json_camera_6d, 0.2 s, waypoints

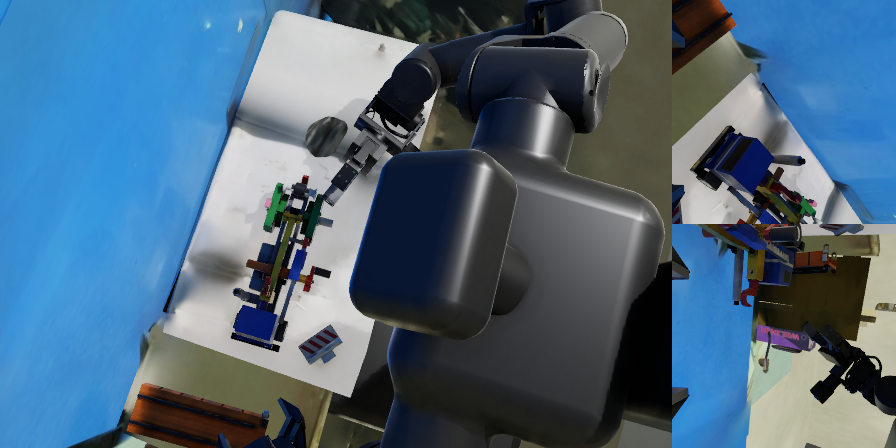R -5 -53 1020, -58 74 -34, 21 -27 -94, 76. L -131 300 922, -43 -50 75, 86 -47 19, 94. Camera 1150, 0 -19 -98
{"right": {"position": [-0.005, -0.053, 1.020], "rotation": [0.789, 0.615, -0.001, 0.209, -0.269, -0.940], "gripper": 0.076}, "left": {"position": [-0.131, 0.300, 0.922], "rotation": [-0.260, -0.730, -0.633, 0.863, -0.470, 0.187], "gripper": 0.094}}

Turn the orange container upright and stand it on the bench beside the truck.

{"right": {"position": [-0.005, -0.053, 1.020], "rotation": [0.788, 0.615, 0.001, 0.209, -0.266, -0.941], "gripper": 0.077}, "left": {"position": [-0.188, 0.362, 1.001], "rotation": [-0.526, -0.385, -0.759, 0.383, -0.903, 0.192], "gripper": 0.095}}
